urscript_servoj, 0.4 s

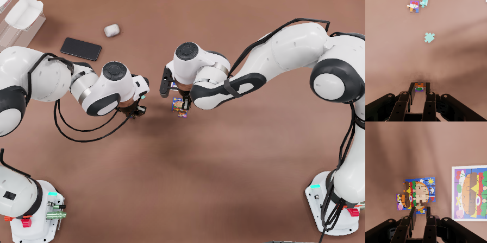R joints 22 40 34 -108 -28 136 -7, 355 -25 24, -6 0 -100, 98 -19 -6, 22. L joints -29 16 -17 -145 11 160 -37, 315 198 26, 0 0 -100, -29 -96 0, 19. Camera -187 17 1302, 34 -1 -94, -3 -100 0
servoj([0.3808, 0.7024, 0.5859, -1.8784, -0.4817, 2.3800, -0.1302]) # right
rq_move(188) # right
servoj([-0.5010, 0.2750, -0.2974, -2.5372, 0.1932, 2.7862, -0.6498]) # left
rq_move(198) # left

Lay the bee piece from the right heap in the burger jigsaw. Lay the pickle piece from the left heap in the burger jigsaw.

servoj([0.3862, 0.7148, 0.5777, -1.8723, -0.4840, 2.3911, -0.1292]) # right
rq_move(189) # right
servoj([-0.5011, 0.2791, -0.2974, -2.5346, 0.1919, 2.7862, -0.6508]) # left
rq_move(199) # left
